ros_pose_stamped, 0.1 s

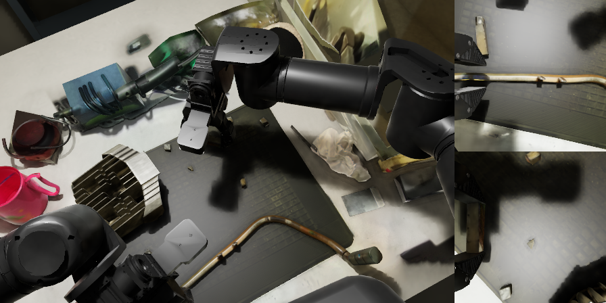R 511 -90 33, 0 0 -100, 61 79 0, 66. L 219 84 81, 5 -13 -99, -95 -32 0, 31. Camera 141 14 775, 39 -16 -90, -38 -93 0
right_pose: {position: {x: 0.5115, y: -0.0900, z: 0.0328}, orientation: {x: -0.324, y: -0.946, z: 0.001, w: 0.000}}
right_gripper: {position: 0.0663}
left_pose: {position: {x: 0.2187, y: 0.0836, z: 0.0809}, orientation: {x: 0.810, y: -0.582, z: 0.057, w: 0.040}}
left_gripper: {position: 0.0305}

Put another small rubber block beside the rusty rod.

right_pose: {position: {x: 0.4810, y: -0.1133, z: 0.0541}, orientation: {x: -0.218, y: -0.976, z: 0.000, w: -0.001}}
right_gripper: {position: 0.0259}
left_pose: {position: {x: 0.2187, y: 0.0836, z: 0.0809}, orientation: {x: 0.809, y: -0.583, z: 0.058, w: 0.040}}
left_gripper: {position: 0.0299}
